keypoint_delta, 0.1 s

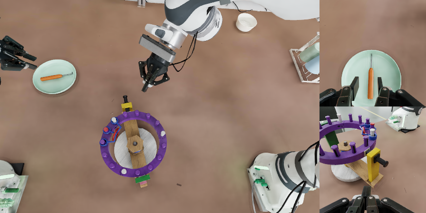R 3 552 305, -41 66 -63, -84 -1 54, 3. L -443 580 411, 54 83 17, 31 0 -95, 38. Camera 706, 10 92 39, 99 -10 0

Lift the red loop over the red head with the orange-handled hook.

R500500500496500502504500497 L496502500505497499505499499
